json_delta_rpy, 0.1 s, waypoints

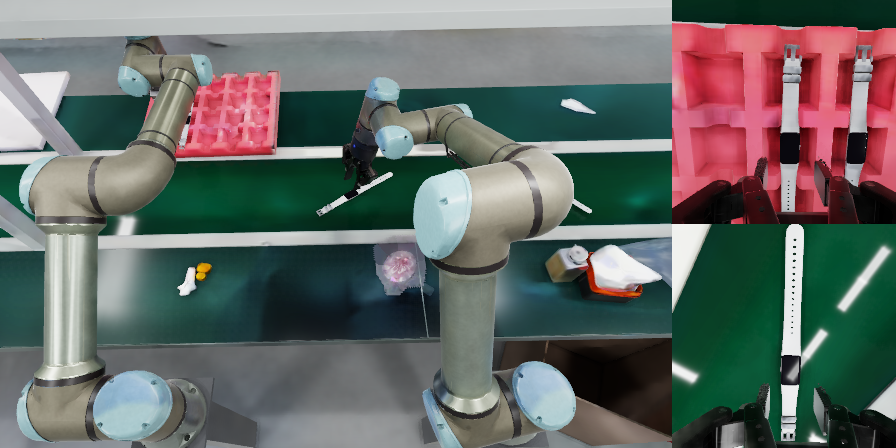R 606 -57 71, -13 21 -97, -85 -52 0, 42. L 900 486 95, 14 1 -99, -2 100 1, 45. Camera -99 -4 1026, 51 0 -86, -2 -100 -1

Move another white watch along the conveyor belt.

{"right": {"position": {"x": -1.0, "y": 0.3, "z": 4.1}, "rotation": {"roll": -0.3, "pitch": -0.3, "yaw": 0.2}, "grip": 0.51}, "left": {"position": {"x": 0.0, "y": 0.0, "z": 0.6}, "rotation": {"roll": -0.2, "pitch": 0.5, "yaw": 0.2}}}
